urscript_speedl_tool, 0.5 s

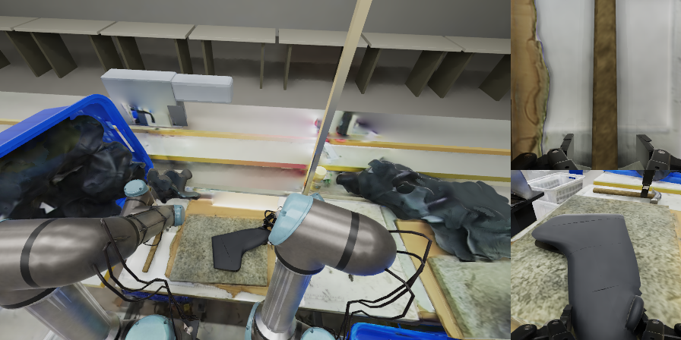R 53 945 457, -73 65 -20, -27 0 96, 66. L -429 961 501, 0 100 -1, -100 0 7, 70. Camera 986, 2 73 68, 100 -2 0

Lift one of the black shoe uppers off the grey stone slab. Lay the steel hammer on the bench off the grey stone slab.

speedl(in_tool([0.000, 0.000, 0.000, 0.00, 0.00, 0.00]), a=5) # right
rq_move(179) # right
speedl(in_tool([0.000, 0.000, -0.057, 0.00, -0.01, 0.00]), a=5) # left
rq_move(0) # left
